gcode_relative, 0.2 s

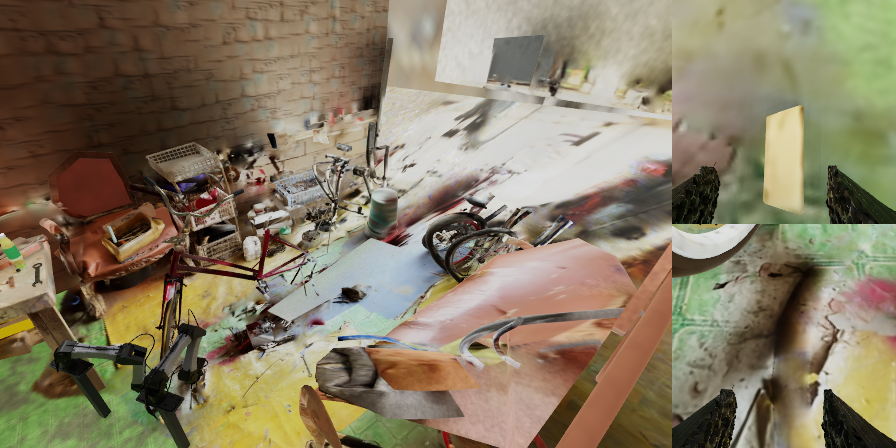R 279 -163 -559, 38 63 -68, 85 -53 -1, 45. L 91 -54 -737, -27 -54 -80, -90 44 1, 55. Camera -577 -1343 1269, 79 27 -55, 32 -95 0

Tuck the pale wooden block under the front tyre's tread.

T1 G91 G1 X0.0 Y0.0 Z0.0 A0.0 B0.0 C0.0 S44.8
T2 G91 G1 X-2.6 Y3.9 Z-5.6 A0.0 B0.0 C0.0 S54.3
